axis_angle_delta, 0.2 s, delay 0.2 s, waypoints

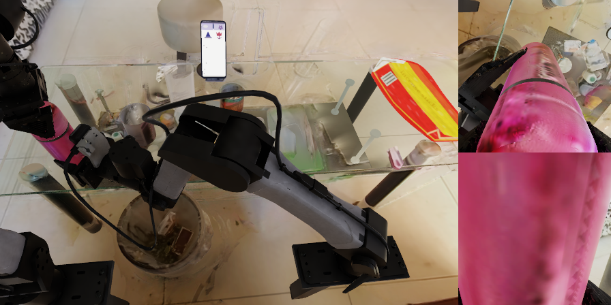R 274 290 57, 43 90 1, 90 -43 1, 65. L 274 290 162, 1 0 -100, 93 37 1, 67. Camera -102 -17 572, 56 -8 -83, -9 -100 3

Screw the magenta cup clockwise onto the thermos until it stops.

right position: 0.0 0.1 0.0; rotation: 0.99 0.12 0.04 0.2; gripper: 2.3
left position: 0.4 0.0 -1.2; rotation: 0.17 -0.99 0.00 1.7; gripper: 2.6
